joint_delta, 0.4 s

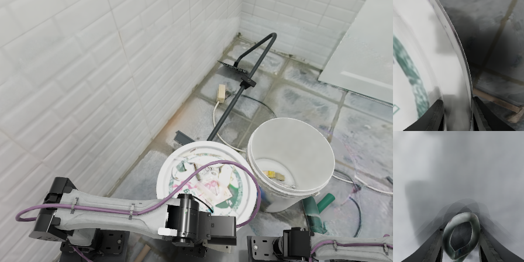R joints -100 139 45 4 0 -6, -44 -569 13, 0 0 -100, -100 7 0, 30. L joints -92 98 90 -73 -6 8, 7 -34 378, 9 -15 -98, -98 15 -12, 23. Camera -108 -19 1077, 55 1 -84, 4 -100 2

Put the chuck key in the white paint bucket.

R522332457369500522470 L500500500500500500477
